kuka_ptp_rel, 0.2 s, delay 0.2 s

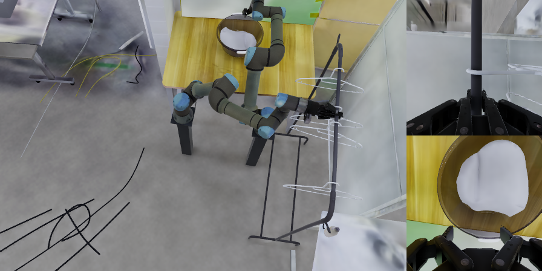R joints 95 -56 58 -110 -85 -10, 787 -76 282, 28 13 -95, -29 96 4, 88. L joints 331 -51 31 -159 -67 -90, -219 -590 720, -10 -99 -3, 0 3 -100, 20. Camera -1096 -58 2191, 40 8 -91, 18 -98 0

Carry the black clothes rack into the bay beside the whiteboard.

L: PTP_REL {A1 0.00, A2 -0.05, A3 0.05, A4 0.06, A5 -0.02, A6 0.00}
L: GRIP(6.0)
